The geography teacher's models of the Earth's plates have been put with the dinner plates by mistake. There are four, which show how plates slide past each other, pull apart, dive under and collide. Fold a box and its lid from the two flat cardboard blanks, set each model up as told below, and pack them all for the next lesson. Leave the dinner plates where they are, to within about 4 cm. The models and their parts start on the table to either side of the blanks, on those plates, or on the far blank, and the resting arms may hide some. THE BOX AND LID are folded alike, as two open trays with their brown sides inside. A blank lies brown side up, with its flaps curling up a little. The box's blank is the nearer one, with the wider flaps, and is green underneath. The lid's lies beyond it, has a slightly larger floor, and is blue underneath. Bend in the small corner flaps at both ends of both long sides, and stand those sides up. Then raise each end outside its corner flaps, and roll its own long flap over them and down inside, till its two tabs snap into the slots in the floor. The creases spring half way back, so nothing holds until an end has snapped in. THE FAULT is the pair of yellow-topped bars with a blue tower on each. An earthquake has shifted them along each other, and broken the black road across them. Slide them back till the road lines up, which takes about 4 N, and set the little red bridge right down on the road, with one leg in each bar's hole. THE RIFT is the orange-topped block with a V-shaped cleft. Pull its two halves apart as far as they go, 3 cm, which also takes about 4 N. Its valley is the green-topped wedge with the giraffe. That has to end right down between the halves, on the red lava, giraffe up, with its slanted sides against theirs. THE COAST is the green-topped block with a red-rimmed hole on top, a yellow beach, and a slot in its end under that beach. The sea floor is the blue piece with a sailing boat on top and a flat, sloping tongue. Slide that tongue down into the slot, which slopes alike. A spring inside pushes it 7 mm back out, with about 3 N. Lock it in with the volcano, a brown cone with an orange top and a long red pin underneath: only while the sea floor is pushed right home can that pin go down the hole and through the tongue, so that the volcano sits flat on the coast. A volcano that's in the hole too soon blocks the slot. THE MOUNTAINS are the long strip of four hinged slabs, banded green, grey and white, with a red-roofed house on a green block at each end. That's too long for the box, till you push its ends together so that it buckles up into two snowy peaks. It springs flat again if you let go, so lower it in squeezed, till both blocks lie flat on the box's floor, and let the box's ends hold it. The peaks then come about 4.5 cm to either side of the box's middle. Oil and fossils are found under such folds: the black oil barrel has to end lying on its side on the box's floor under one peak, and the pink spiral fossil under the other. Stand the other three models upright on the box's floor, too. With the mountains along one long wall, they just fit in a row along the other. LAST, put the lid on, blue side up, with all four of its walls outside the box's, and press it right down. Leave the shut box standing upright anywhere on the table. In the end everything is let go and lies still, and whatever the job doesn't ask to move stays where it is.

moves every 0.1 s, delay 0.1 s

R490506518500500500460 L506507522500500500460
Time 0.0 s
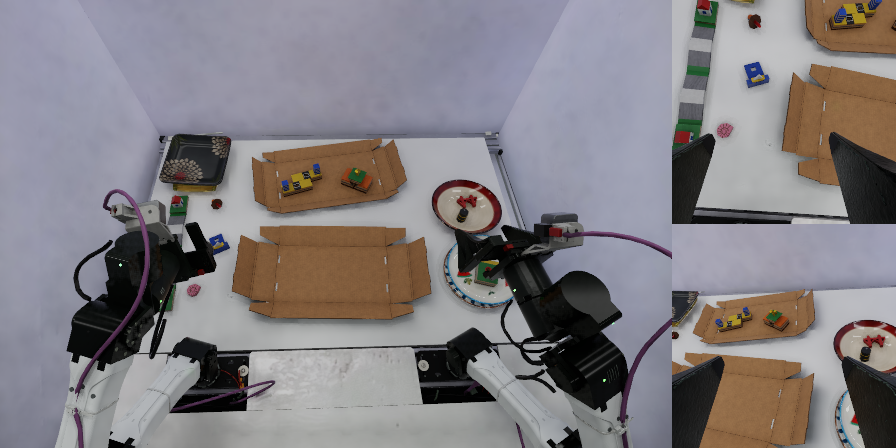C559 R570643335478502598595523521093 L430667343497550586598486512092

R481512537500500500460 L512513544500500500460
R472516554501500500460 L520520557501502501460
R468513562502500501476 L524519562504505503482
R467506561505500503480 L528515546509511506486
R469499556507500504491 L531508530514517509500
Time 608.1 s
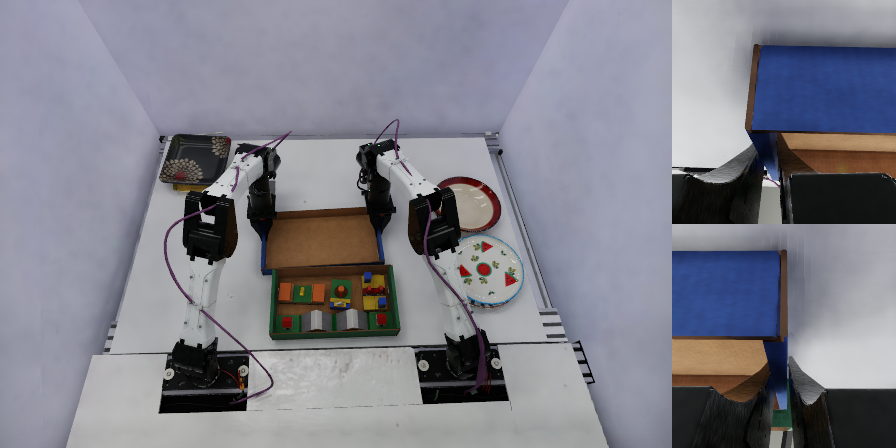C559 R536733385500597478600501502008 L455737384500596473600501506008

R504503497498499499493 L510500499500499495492
R503503497497499499493 L510500499500499495492
R503503497497499499493 L509500499500499496492
R503503497498499499493 L509500499500499496492
R503503497497499499493 L509500499500499496492
R503503497497499499493 L510500499500499495492
R504503497498499499493 L510500499500499495492
R503503497 L509500499500499495492
R503503497497499499493 L509500499500499496492
R503503497497499499493 L509500499500499496492
R503503497498499499493 L509500499500499496492
R503503497498499499493 L510500499500499495492
R503503497497499499493 L510500499500499495492
R503503497497499499493 L510500499500499496492
R503503497498499499493 L509500499500499496492
R503503497498499499493 L509500499500499496492
R504494501499499499493 L509491504502499495492
R505485505501499499493 L508483508504499495492
R505477509503500499493 L508475512506499495492
R505471510505500500493 L506468515508500496492
R505469505507501501493 L506464511511500497492
R505470499509501502493 L506462505513500497492
R507466494515501502493 L508458501519500498492
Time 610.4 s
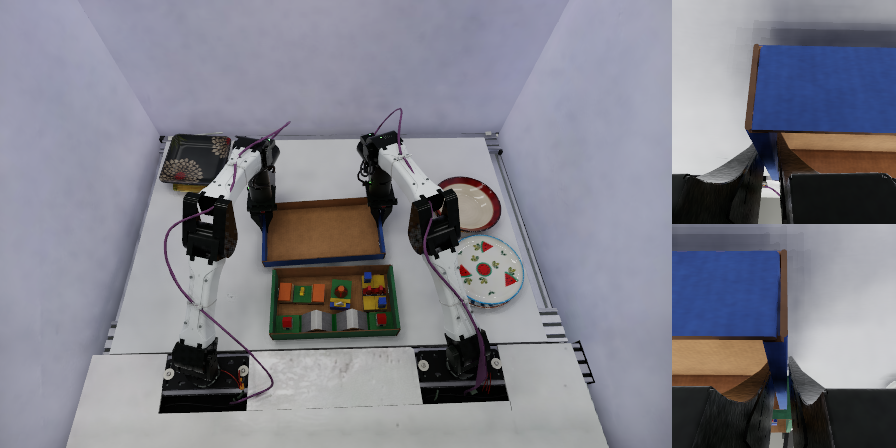C559 R537728390501599485600499501008 L455733389502598481600499505008

R508457495523501502493 L508450501526500498492
R507453499529501503493 L508444504532500499492
R506455505532501503493 L508446509535500499492
R505463509532501502493 L507453512535500499492
R505471509531501502493 L506461511534500499492
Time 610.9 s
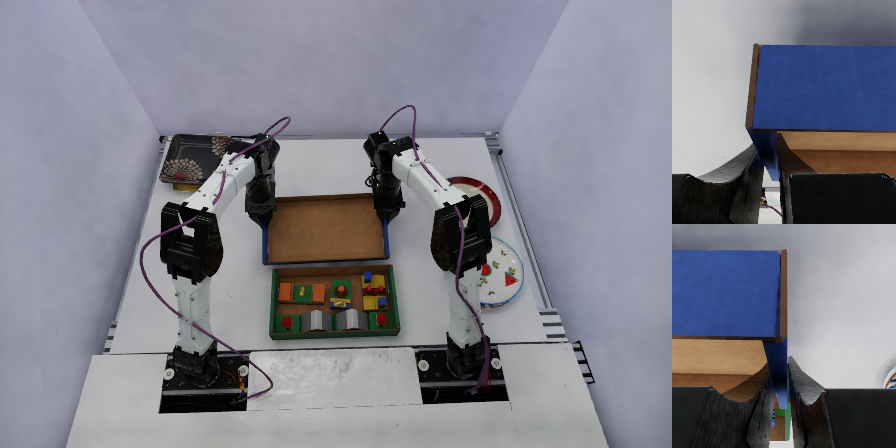C559 R540715384499599513600501500008 L458719386502600509600498503008

R505476509531501501493 L505466511533500500492
R504476509531501502493 L505467511534500500492
R504474511533501502493 L505465513535500500492
R503473512534500502493 L505465513536500499492
R502475513534500502493 L504466513536500500492
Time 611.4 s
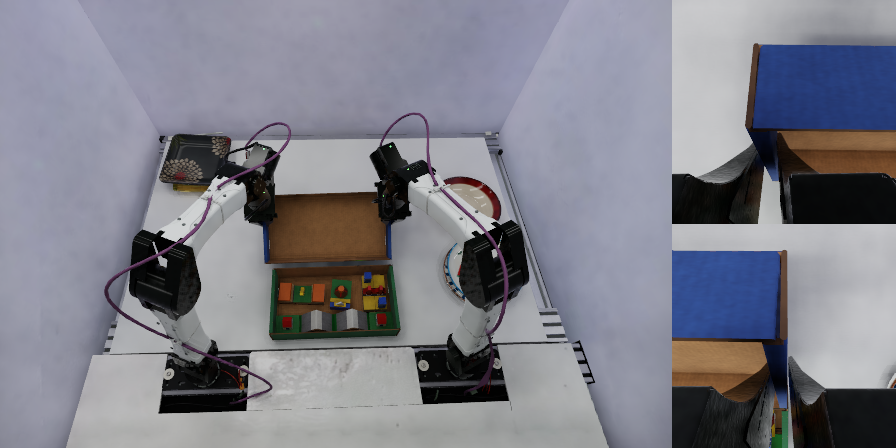C559 R541711381498592539600503500008 L459713385501593537600499501008

R502476513534500501493 L503468513536499499492
R501478513534500501493 L502470513536499500492
R501479513535501501493 L502471512536499500492
R500480513535501501493 L502472512536499500492
R500480513536500501493 L502473512537500500492
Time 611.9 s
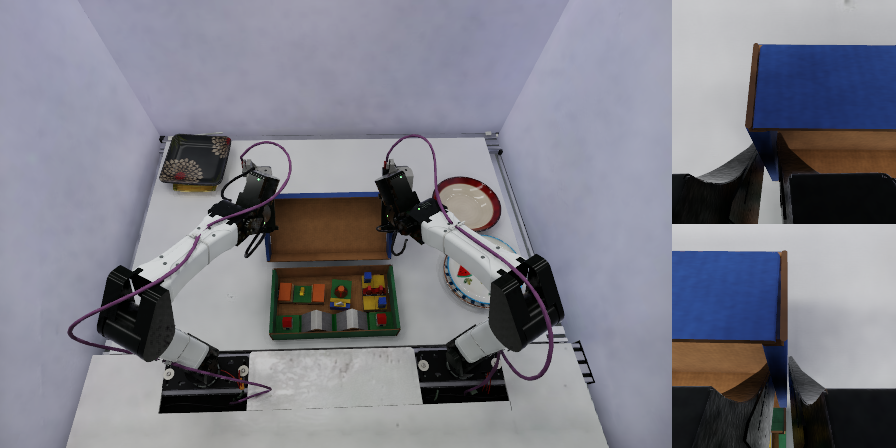C559 R542710379497574567600504501008 L460709383500575566600500501008

R500480513536500501493 L501474511537500499492
R500480512537500501493 L502474510537500499492
R500479512537500501493 L501472510538500500492
R500478511537501501493 L501471509538499500492
R500475511529501501493 L501469510530499500492
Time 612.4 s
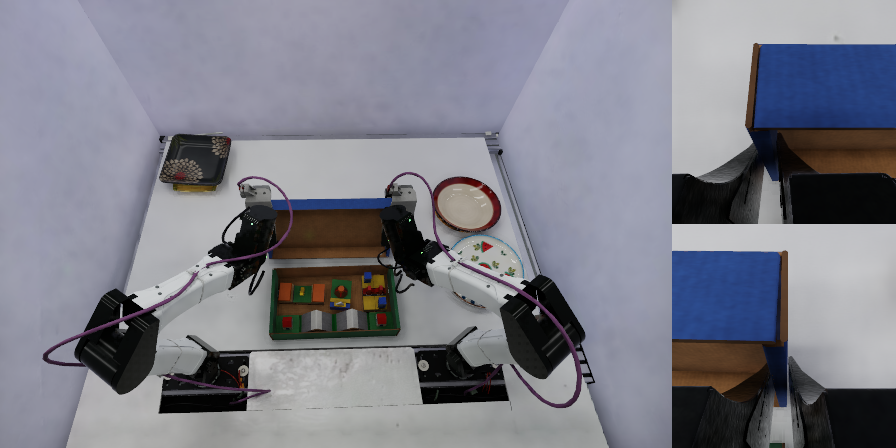C559 R542714378495545589600505503008 L460710382500546589600501500008

R500473511522501501493 L501468510522499499492
R500474511515500500493 L501469510514500499492
R500480508510500500493 L501475507510500499492
R500486505507500500493 L502482504507501499492
R500489503506500500493 L502486502505501499492
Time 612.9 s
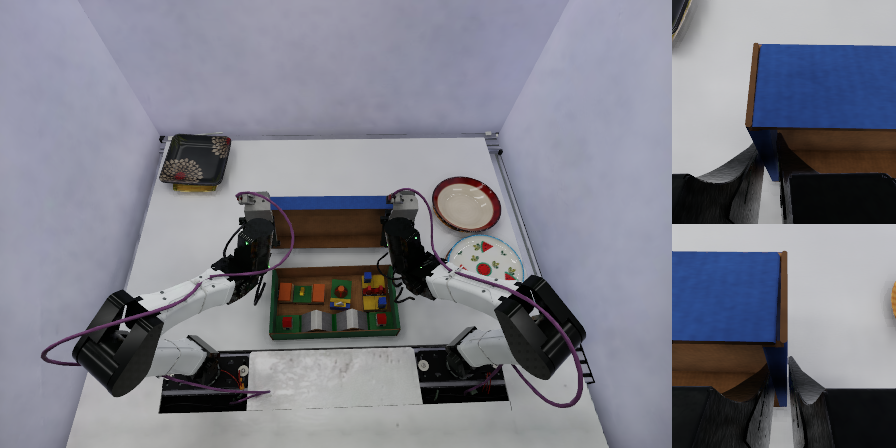C559 R542710381496532595600505503008 L460706384498532595600501502008

R501490503505500500493 L502487502505501499492
R500491503505500500493 L502488502504501499492
R500492502504500500493 L502488501504501499492
R501492502504500500493 L502488501504501499492
R501492502504500500493 L502488501504501499492
R501492502504500500493 L502488501504501499492
R500492502504500500493 L502488501504502499492
R500492502504500500493 L502488501504502499492
R501493502504500500493 L502489501504501499492
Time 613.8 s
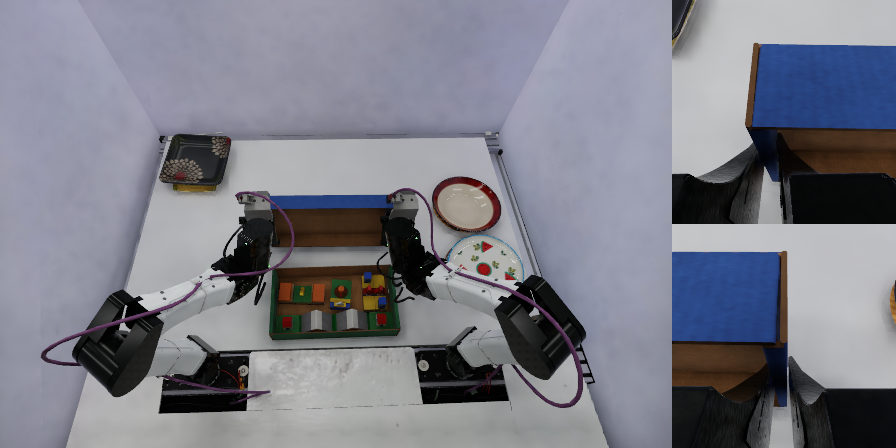C559 R542709381496530595600505503008 L460705384498531595600502502008

R500493502504499500493 L502490501503501498492
R501494501503499499493 L502491501503501498492
R501494501503499499493 L502491500503502498492
R500494501503499499493 L502491500503502498492
R500494501503499499493 L502491500503502498492
R501494501503499499493 L502491500502502498492
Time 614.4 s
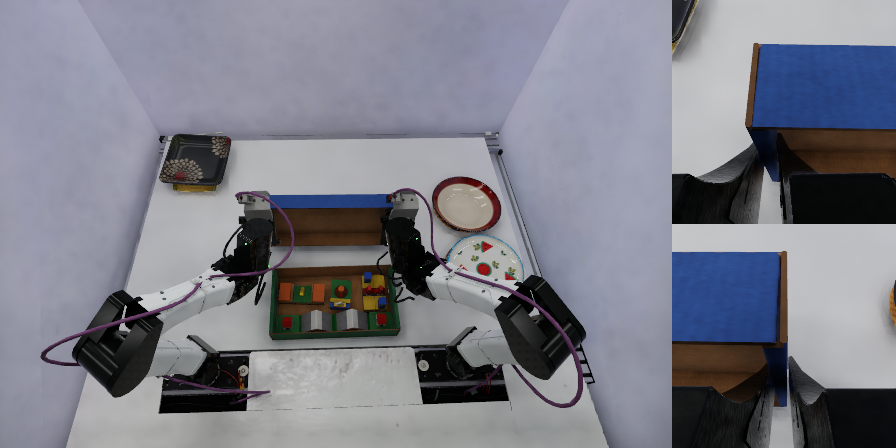C559 R542709381496530595600505503008 L460704384498530595600502502008

R501495501503499500493 L502491500502501498492
R501495501 L502492501502501498492
R501496501 L503494501
R501496501 L503494501
R501500501 L503498501
R501505502501500499493 L503503502501501498492
R501509502 L503507502
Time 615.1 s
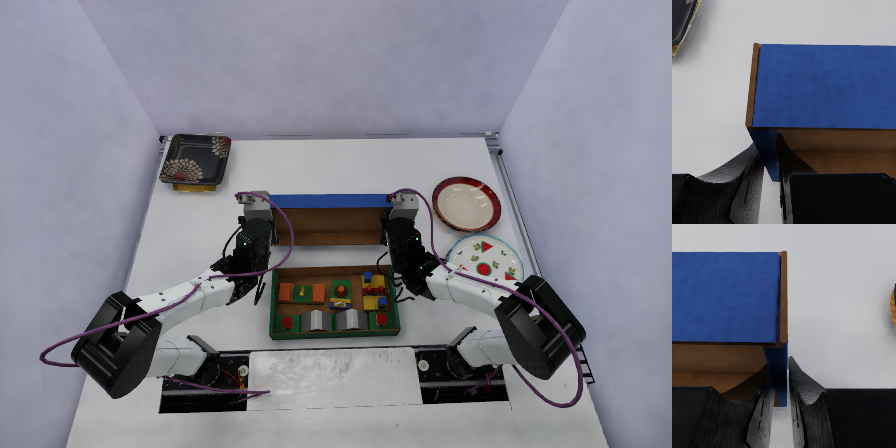C559 R541709381495529596600505503008 L460704384498529596600502502008

R501512503 L503510503500501498492
R501511502 L503509503
R501509502 L503508503
R501508502 L503507503
R501509502 L503508503
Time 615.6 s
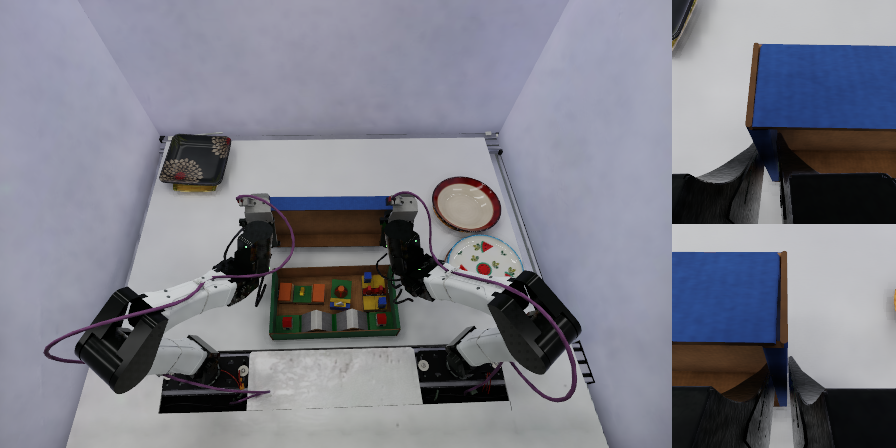C559 R541711381496529596600505503008 L460707384497530595600502502008

R501509502 L503508502
R501509502 L503508502
R501509502 L503507502
R502507502 L503505503
R502504502 L503503503
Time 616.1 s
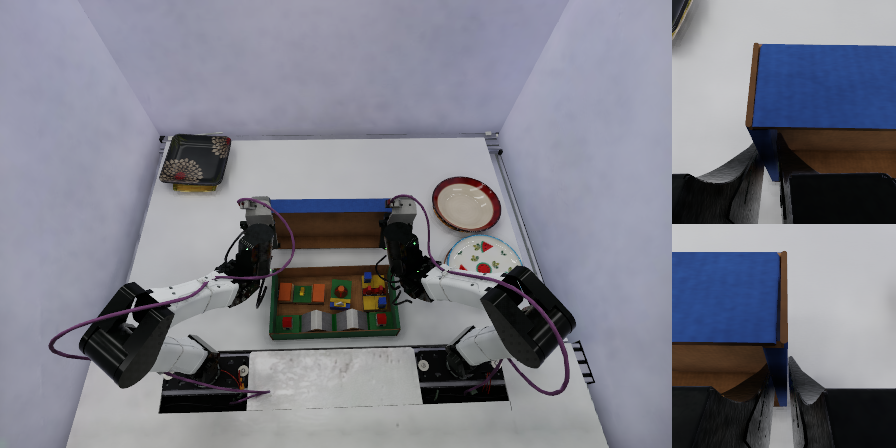C559 R541714382496529596600505503008 L459709384497530596600502502008

R502503501 L503502503
R502503501 L503502502
R502503501 L503502502
R502503501 L503502502
R502503501 L503502502
R502503501 L503502502499502498492
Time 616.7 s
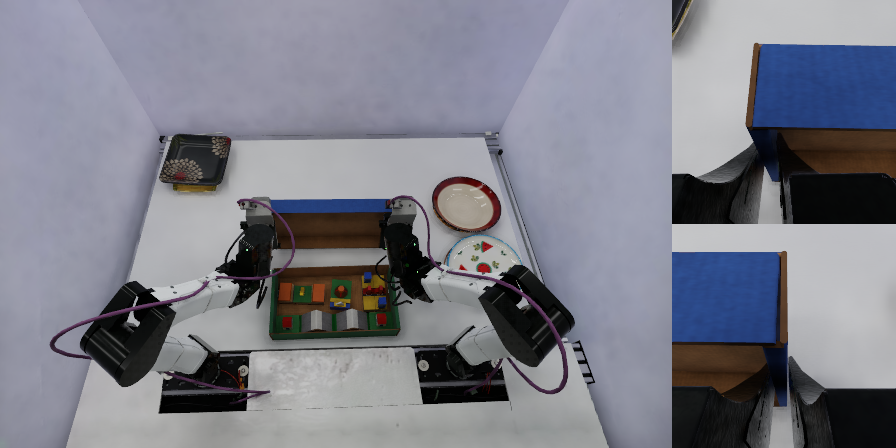C559 R541714382495528596600506503008 L460709384497529596600502502008

R502502501 L503502502499502498492
R501502501 L504502501499502498492
R502502500 L504502501
R502503500 L504502501
R502503500 L504502501
R502503500 L504502501
R502503500 L504502501
R502503500 L504502501
R502502500 L504502501
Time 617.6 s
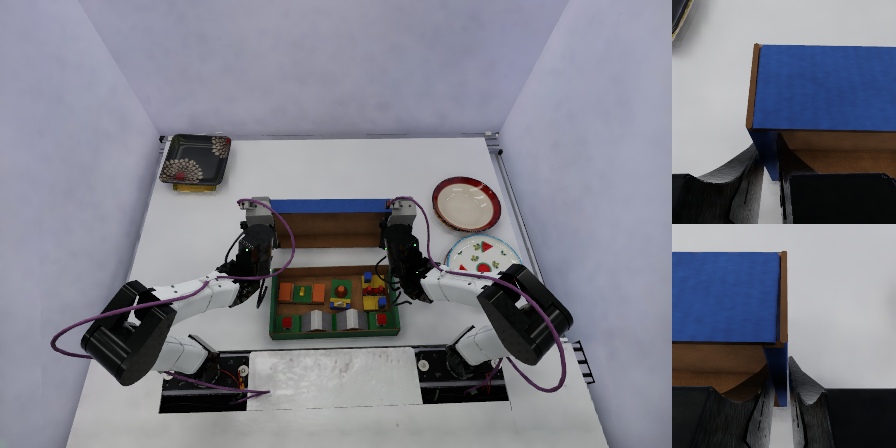C559 R541714382495527596600506503008 L459709384497529596600502502008

R502502500 L504501501
R502502500 L504501501
R502502500 L504501500
R502502500 L504501500
R502502500 L503501501
R502502500 L503501501
R501502500 L503501501
R501502500 L504501500
R501503499 L504502500
R501504499 L503503500
R501504498 L503504500
R501505498 L503504499500502498492
R501506498 L503505499
R501507497500500499493 L503505499
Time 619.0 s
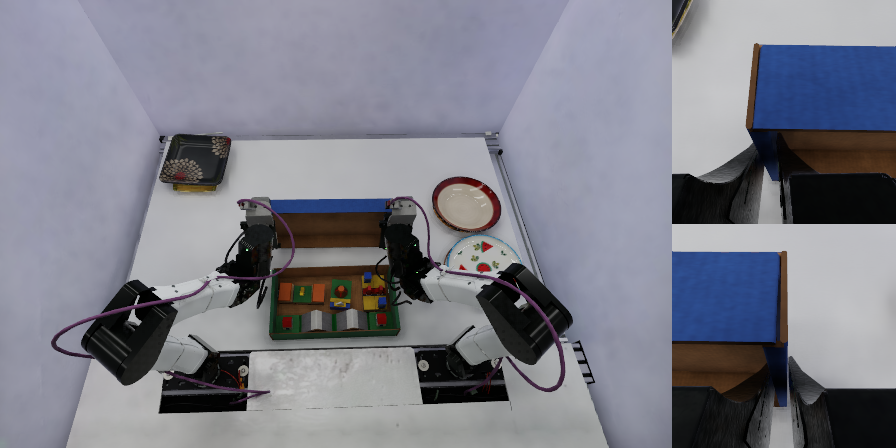C559 R541714382495527596600505504008 L459710384498528596600501502008

R501506497 L503504500
R501506497 L503503500
R501506497 L503503499
R501506497 L503503499
R501506497 L503503499
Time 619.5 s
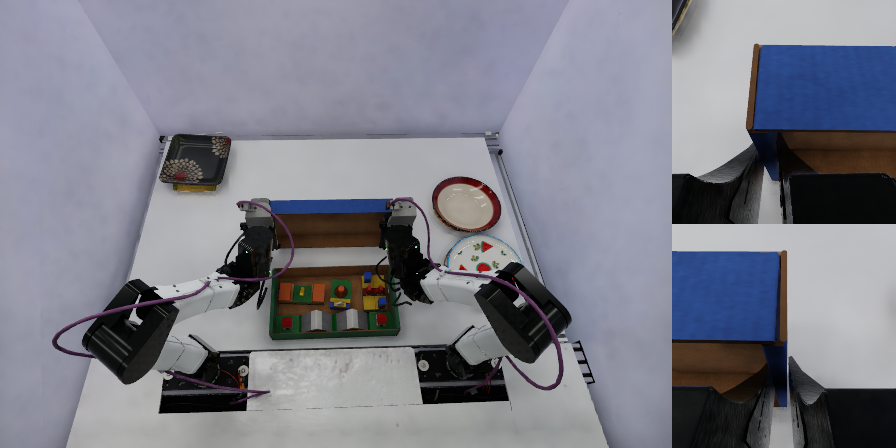C559 R541714382495526597600505504008 L460710384498528596600501502008

R501506497 L503503499
R501506497 L503503499
R501506497 L503503499
R501506497 L502503499
R501506497 L502503499
R501506497 L502503500
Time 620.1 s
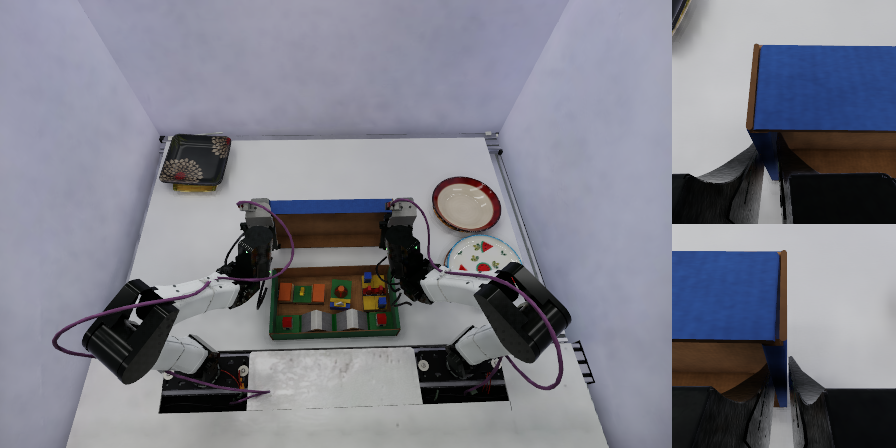C559 R541714382495525597600505504008 L460710384498528596600501502008

R501506498 L502503500
R501506498 L502503499
R501506498 L502503499
R501506498 L502503500
R501506498 L502503499
R501506498 L502503499
R501506498 L502503500
R501506498 L502503500
R501506498 L502503500
R501505498 L502503499
R501506498 L502503499
R501506498 L502503500
R501506498 L502503500
R501506498 L502503499
R501506498498500499537 L502503499500501500536
R501506498498500499537 L502503499500501500536
R500504499498500500531 L501502500500500500531
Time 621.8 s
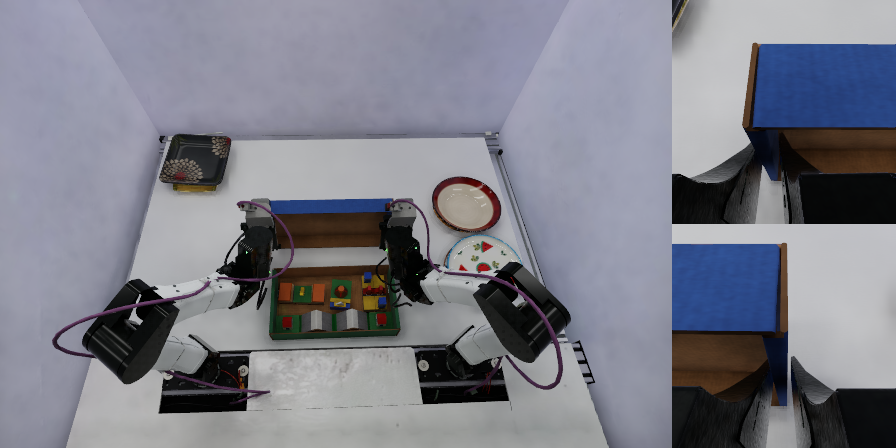C559 R543719380496530595600501504042 L460711384500529596600501500041

R496487505503500504500
R493477509507500506500 L500497501
R492475510508500507500 L500496501
R492474510508500508500 L500496501
R492472499508500508500 L500494490
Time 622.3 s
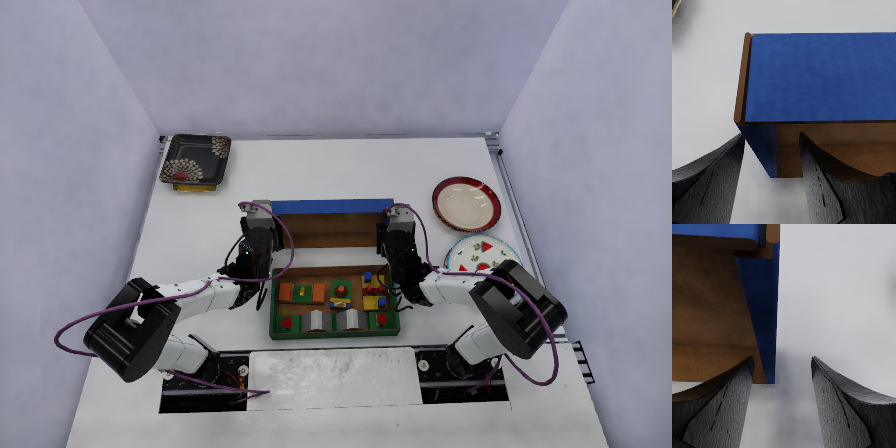C559 R544722379497534594600498504044 L460712384500529596600501500043

R492470488508500508500 L501492479
R493467478508500508500 L500490469
R497463476509502508500 L497487465501497499500
R502464481507504509500 L490489468498495498500
R506470483503505509500 L486496471494495499500
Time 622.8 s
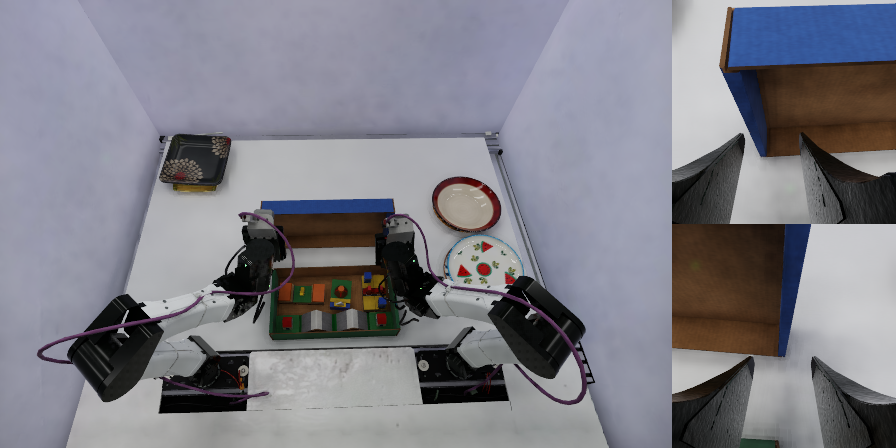C559 R542719369492534594600499509044 L464708374506527596600498494043

R513478494492503512500 L478505482483497496500
R517484502483500514500 L473513490475500494500
R518488511475497517500 L472516498467504490500
R512485516471494520500 L476513501464507487500
R502484516470489522500 L487512499462512484500
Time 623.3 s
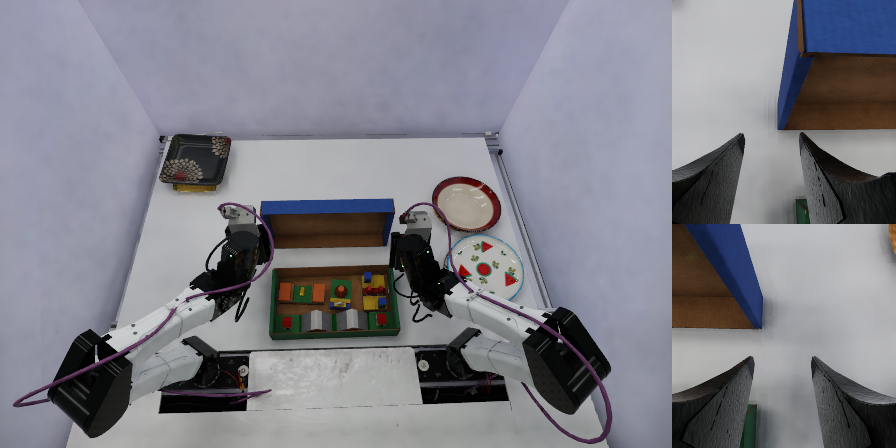C559 R552720367493556583600509502044 L452709374506548587599488499043

R497487514469486523500 L494515496460515483500
R492488513468485522500 L500516495459516482500
R490486514469485522500 L502513495460516481500
R488481518471485522500 L506507497461516481500
R488479520473486522500 L507503498462516481500
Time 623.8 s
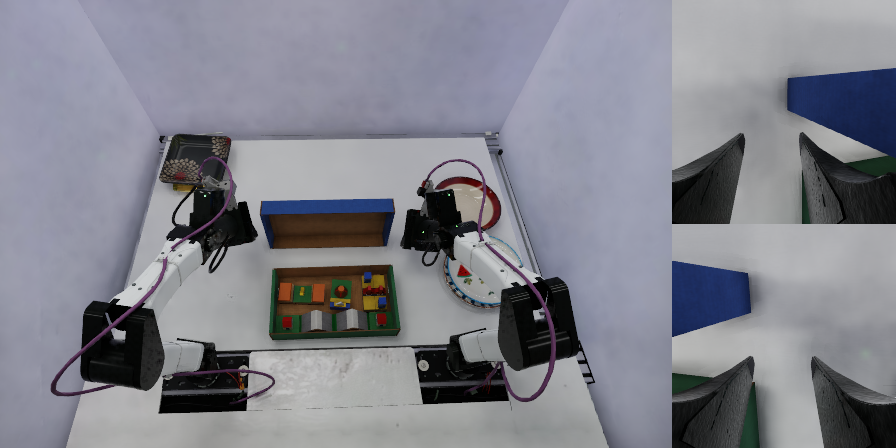C559 R555723372473585546595532498044 L447716379528579555594467500043

R488478520473487521500 L509500498463515481500
R488477520473487521500 L510499497462514481500
R488477520472488520500 L510497495461513481500
R489477519471489520500 L510495495460513480500
R490477516470490520500 L509492492460512480500
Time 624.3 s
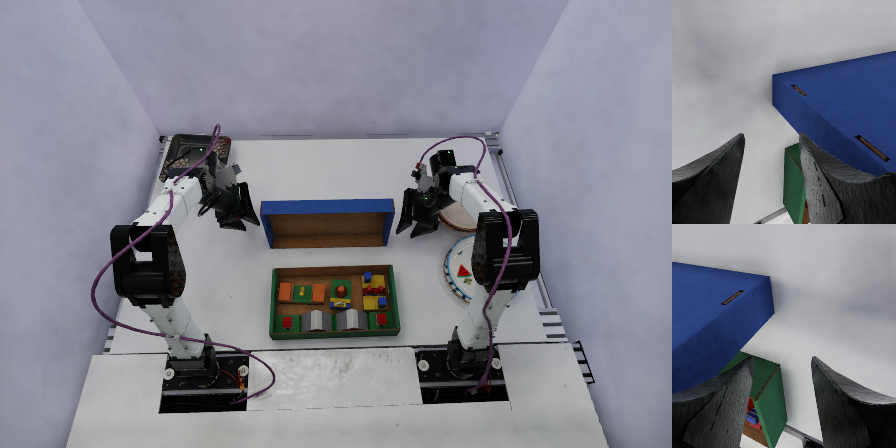C559 R553723381452588504587548490044 L449720389550585515586449505043

R491476513469490520500 L508489490459512480500
R494474504478493516500 L507485482468509485500
R496472496487497512500 L506482475477506489500
R498469490495499509500 L505477468484503493500
R499467498502501507500 L504474476490501495500
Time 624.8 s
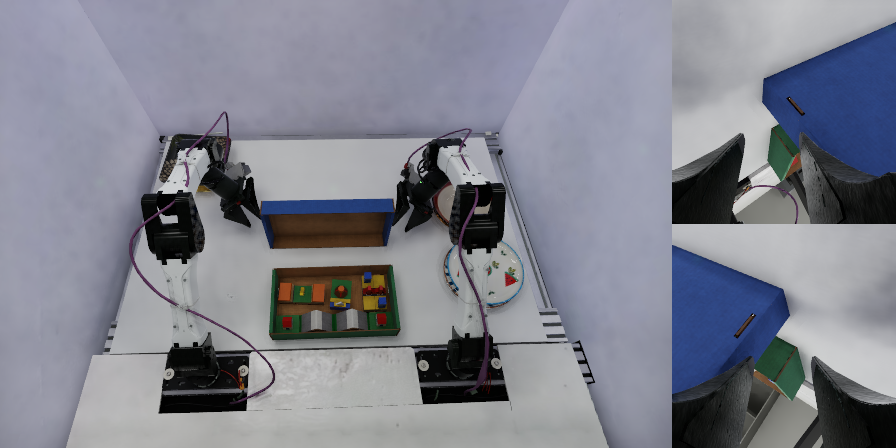C559 R551725385443578473582553481044 L451724391561578486579440514043

R499471507506501506500 L503478484494501496500
R500474510508502505500 L502480488496500497500
R500474511508502505500 L502480489496500497500
R500475512509502505500 L501481490497500497500
R500475512509502505500 L501481490497500497500
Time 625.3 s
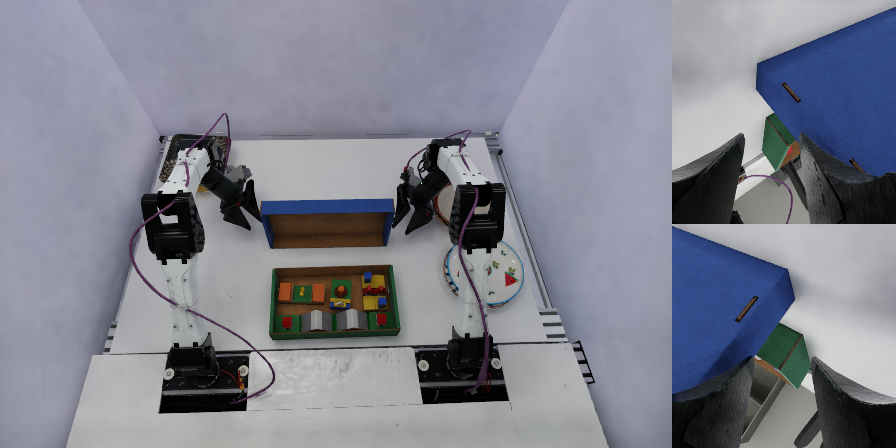C559 R551723383442576470582554479044 L451723389563576483578439516043

R500475512509502505500 L501481490497500498500
R500475512509502505500 L501481490497500498500
R500475512509502505500 L501481490497500498500
R501476511509502504500 L501481490497500498500
R501479509507501503500 L501481490497500498500
R500484505505500502500 L501481489496500498500
R499490503503500501500 L501482490497500498500
